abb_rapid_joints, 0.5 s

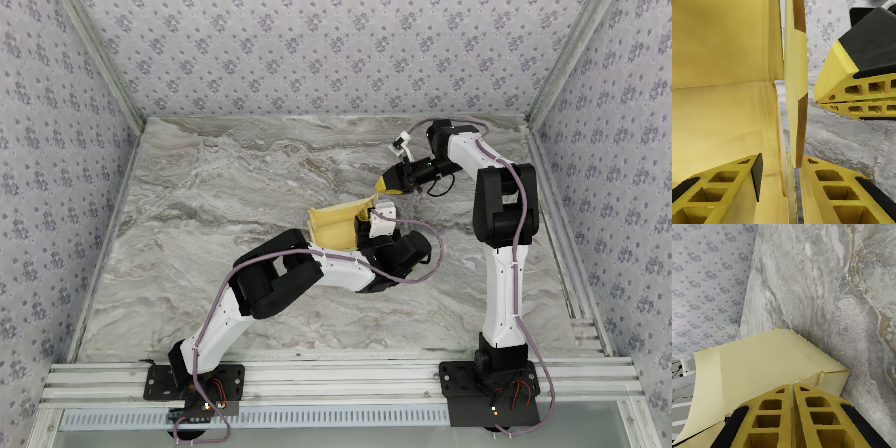R joints 7 133 105 -63 -66 -17, 422 -99 104, -11 90 -41, 33 -36 -87, 0. L joints -66 131 81 11 -71 -35, 361 -70 80, 96 20 -20, 19 -98 -6, 24. Camera -186 15 942, 52 -1 -86, -1 -100 0
T_ROB_R: MoveAbsJ [7.1,132.7,105.0,-62.6,-65.7,-16.7], vmax, fine, tool0;
T_ROB_R: g_MoveTo 0.0;
T_ROB_L: MoveAbsJ [-65.6,131.5,80.9,10.9,-71.4,-34.6], vmax, fine, tool0;
T_ROB_L: g_MoveTo 23.9;

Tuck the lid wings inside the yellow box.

T_ROB_L: MoveAbsJ [-65.3,131.4,81.2,11.5,-70.5,-34.7], vmax, fine, tool0;
T_ROB_L: g_MoveTo 14.4;
